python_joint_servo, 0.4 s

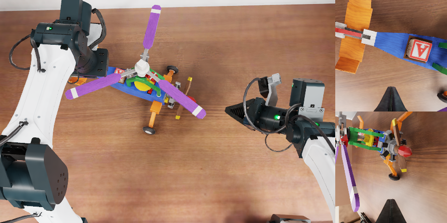R joints -5 75 42 -23 -52 26, 301 -140 173, 42 76 -49, 0 -54 -84, 0. L joints -6 108 101 -67 0 0, 419 202 187, 27 -3 -96, -11 -99 0, 0. Camera 24 20 904, 36 0 -93, -3 -100 -1
right.servo_j([-0.090, 1.300, 0.737, -0.393, -0.914, 0.458])
right.gripper.move(0.000)
left.servo_j([-0.113, 1.888, 1.761, -1.162, -0.005, -0.001])
left.gripper.move(0.000)

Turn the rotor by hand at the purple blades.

left.servo_j([-0.162, 1.684, 1.497, -1.111, -0.006, 0.002])
